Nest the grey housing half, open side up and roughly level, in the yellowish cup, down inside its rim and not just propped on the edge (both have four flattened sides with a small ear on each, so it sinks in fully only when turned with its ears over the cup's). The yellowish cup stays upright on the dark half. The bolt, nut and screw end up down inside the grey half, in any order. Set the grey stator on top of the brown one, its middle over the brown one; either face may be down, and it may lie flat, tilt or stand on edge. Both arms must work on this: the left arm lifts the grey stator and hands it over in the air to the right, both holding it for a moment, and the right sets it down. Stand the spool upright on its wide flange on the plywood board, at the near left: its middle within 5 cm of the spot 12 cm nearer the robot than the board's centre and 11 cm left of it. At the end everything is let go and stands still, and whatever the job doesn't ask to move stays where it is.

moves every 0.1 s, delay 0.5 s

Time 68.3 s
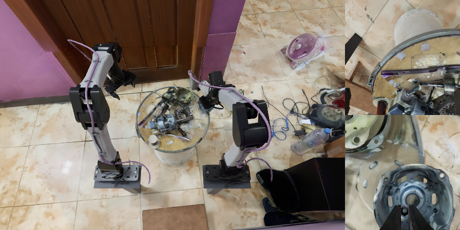C563 R537730387477592533584501554006 L441708383511599494569497572089

R497505507502497502500
R497507505502498502500
R497506504
R497508501
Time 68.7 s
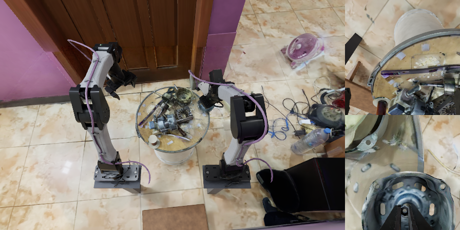C563 R537734388476593528581503559006 L441708383511599494569497572089

R497510500
R497509499
R497507499
R497505499
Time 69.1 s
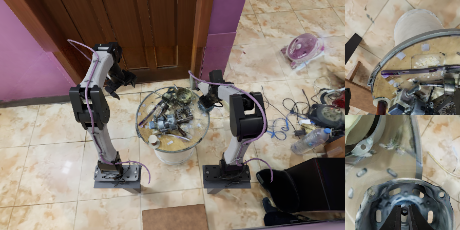C563 R537735390476592530580502559006 L441708383511599494569497572089

R497504499
R497504498
R498505498
R498505497
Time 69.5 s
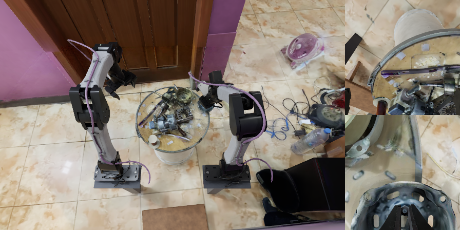C563 R537737391476592531580501559006 L441708383511599494569497572089

R497505497
R497505497498498501500
R497504498
R498504498
R498504498
R497503498
R497503498
R498503498
R497503498
R497503498
R497503498
R498503498
R498503498498498501514
R498503498499498501507
R498502499
R498502499
R498502499
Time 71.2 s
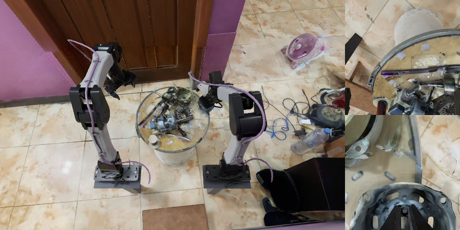C563 R537737391476592531580501560006 L441708383511599494569497572089

R498502499
R498502499
R498498499
R499493499499498502500
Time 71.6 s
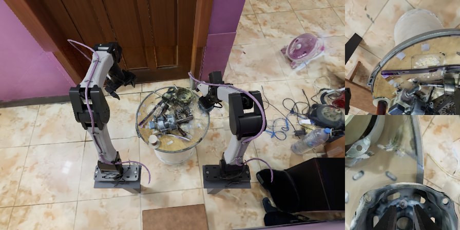C563 R536738391475592530580502560014 L441708383511599494569497572089

R498486492499496503500
R497479486500494504500
R494475475502492505505
R491473464503490506505
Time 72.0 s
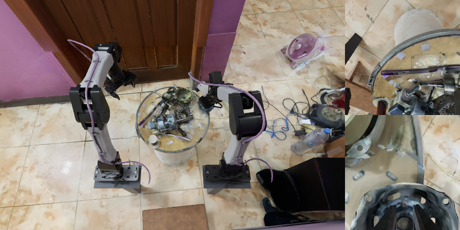C563 R536738390475592530580502560014 L441708383511599494569497572089

R492480463502491506500
R489487461500491506500
R485491459500491506500
R484492455500490506500
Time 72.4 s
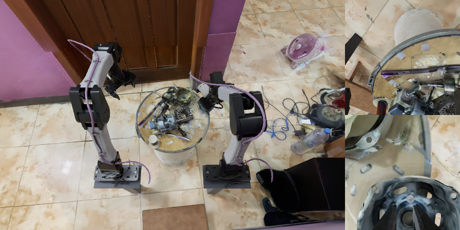C563 R536736388472592528578505563014 L441708383511599494569497572089

R477490456501490507500
R471490460502490507500
R469491462501490507500
R470494466501492507500
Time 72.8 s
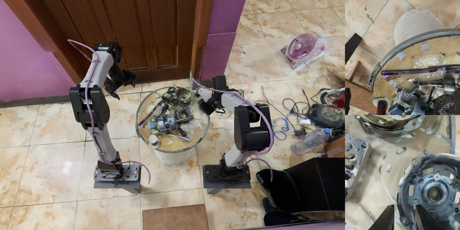C563 R533731378465589528572507569017 L441708383511599494569497572089

R472495473501494507500
R475497478501495506500
R479496485502496506500
R483497490502497506500
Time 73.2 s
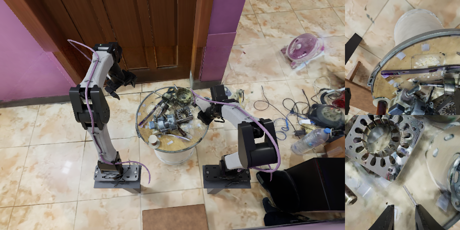C563 R527730364458587524564510576017 L441708383511599494569497572089

R486499493503498505500
R488500495503498505500
R489499496503497505500
R490498498503498505500
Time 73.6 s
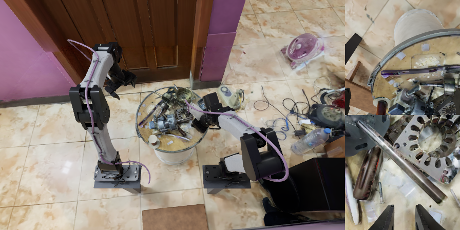C563 R519730354452585519556513582017 L441708383511599494569497572089

R491499499503497505500
R492502499502497504500
R494502499502497504500
R495501500501498503500
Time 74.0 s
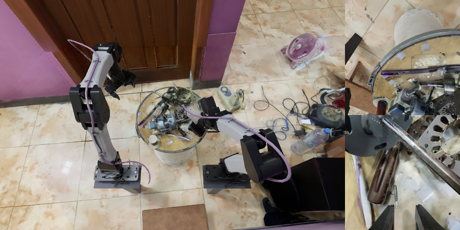C563 R516732351449584518553515583017 L441708383511599494569497572089

R496499500502498503500
R497498501
R497498500
R498499499
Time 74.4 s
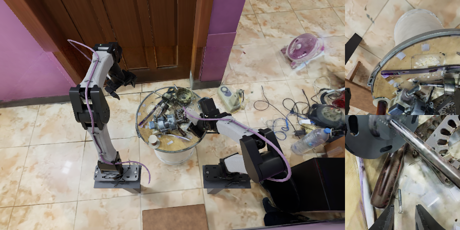C563 R514733350446582518551515584017 L441708383511599494569497572089

R498499499
R498498500
R498498500
R498498500
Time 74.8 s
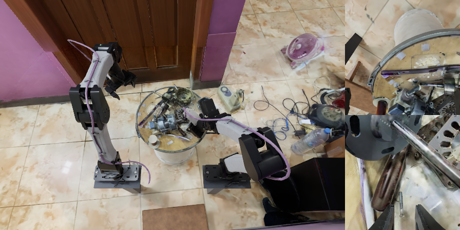C563 R513733350445582518550515585017 L441708383511599494569497572089

R498498500
R498498500
R498498500
R498498500
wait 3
R500503499
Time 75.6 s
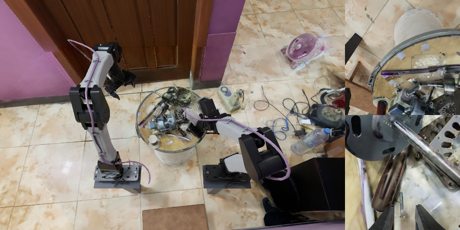C563 R513734350444581518550515585017 L441708383511599494569497572089

R500506499
R500511499
R499512500
R499512500
R498507501
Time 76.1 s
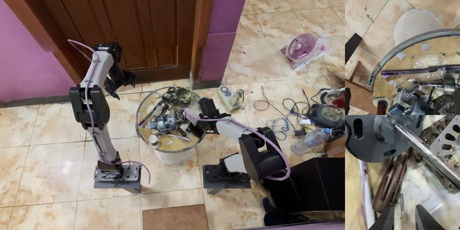C563 R513733350444581518549515586017 L441708383511599494569497572089

R497505502
R497506502
R497508500
R498508499
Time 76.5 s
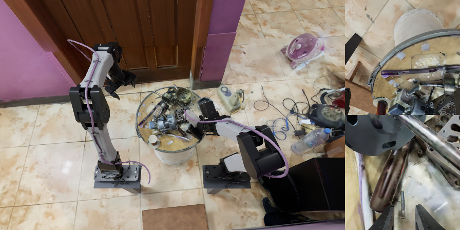C563 R513737349444581518549516586017 L441708383511599494569497572089

R498506500
R498505501
R499504501
R499503500
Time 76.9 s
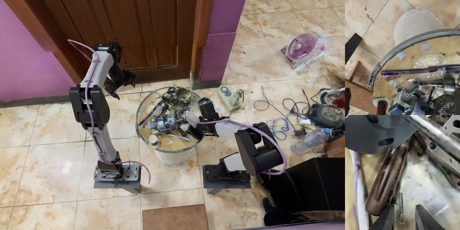C563 R513739350444580518549515586017 L441708383511599494569497572089

hold
hold
R500502499
R500502499
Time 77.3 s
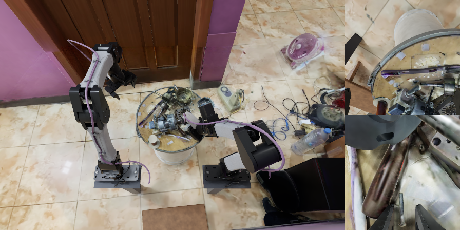C563 R513740350443580518549515586017 L441708383511599494569497572089

R500502499
R500502499
hold
hold
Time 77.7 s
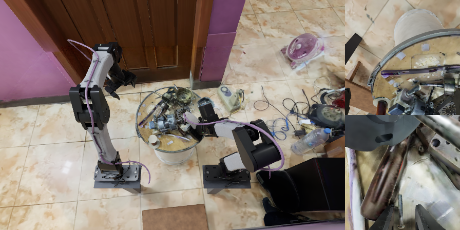C563 R512740350443580519549514586017 L441708383511599494569497572089

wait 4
R501501500499500499495
R501501500499500499495
R501501500499500499493
R501500500499500499494
R501500500499500499495
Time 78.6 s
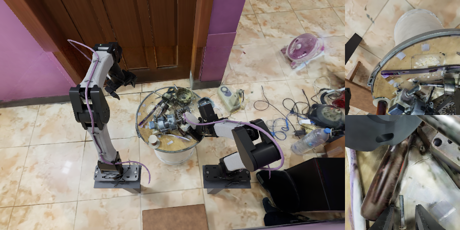C563 R512741350443580518549515586017 L441708383511599494569497572089

R501500500499500499495
R501500500499500499495
hold
hold
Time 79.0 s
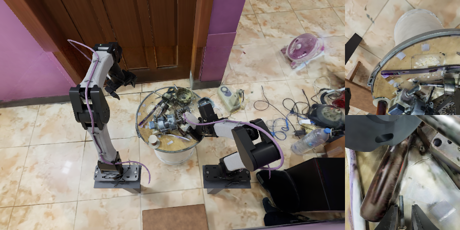C563 R512741350443580518549515586009 L441708383511599494569497572089

hold
R501500500500500499506
hold
hold
hold
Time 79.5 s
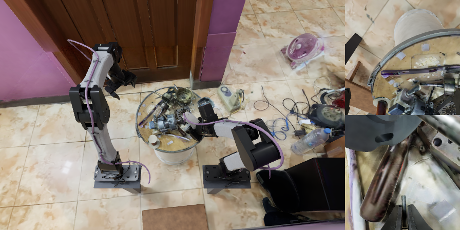C563 R512741350443580518549515586005 L441708383511599494569497572089

R502498499
R503495499
R505488498
R507482498
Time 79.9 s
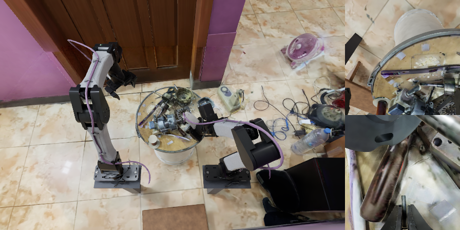C563 R512741350443581518549516586005 L441708383511599494569497572089

R509474499
R509470500
R511471502
R512473503501498500500
R516478515500496498500
R518481525500494496500
